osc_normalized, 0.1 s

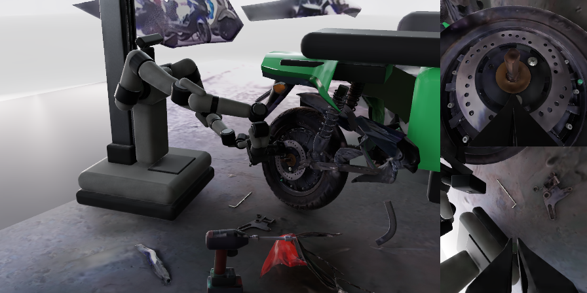R 498 -99 304, -28 54 -80, 47 -65 -60, 7. L 556 141 261, 88 22 -41, -44 8 -89, 0. Camera 927 -1647 956, -33 88 -34, 94 35 0

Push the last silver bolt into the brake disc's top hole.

[0.000, 0.000, 0.000, 0.000, 0.000, 0.000, 1.00, 0.001, 0.001, -0.002, 0.000, 0.000, 0.000, 1.00]
